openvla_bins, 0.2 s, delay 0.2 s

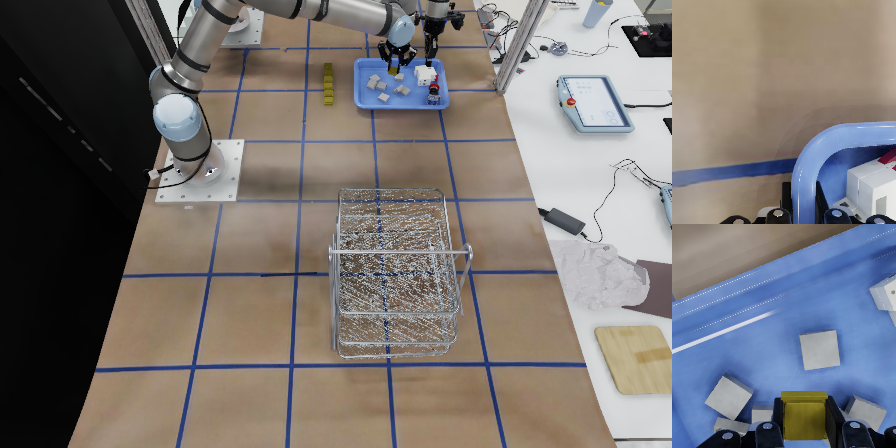R 208 -555 1368, -1 50 87, 93 32 -18, 30. L 350 -613 1455, 0 70 71, -2 71 -70, 16. Camera 988, -1 -49 -87

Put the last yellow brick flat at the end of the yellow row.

128 128 128 128 128 128 50 128 128 128 128 128 128 1
